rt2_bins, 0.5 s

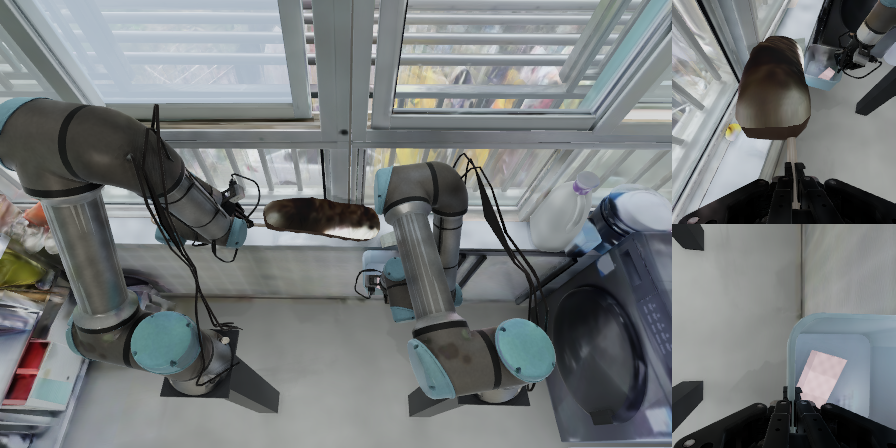R 348 -159 -45, 15 0 -99, 99 0 15, 4. L 439 311 292, 13 -38 -91, -95 -32 -1, 6. Camera -171 -5 1310, 52 3 -86, 3 -100 -2

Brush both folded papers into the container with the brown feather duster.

0 128 107 128 128 128 128 255 128 109 128 128 129 132 255
